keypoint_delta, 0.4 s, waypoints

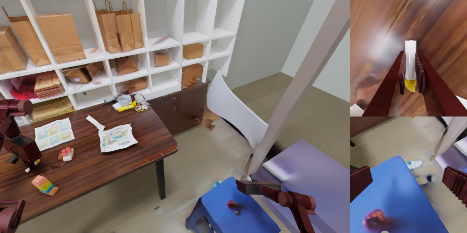R 389 846 430, -3 79 61, 100 4 -1, 92. L -635 663 409, -6 98 -18, -92 2 39, 11. Base. Camera 692, 1 66 75, 100 -1 0

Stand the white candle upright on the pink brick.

R500500500 L467471461571500576558495575 B500500500
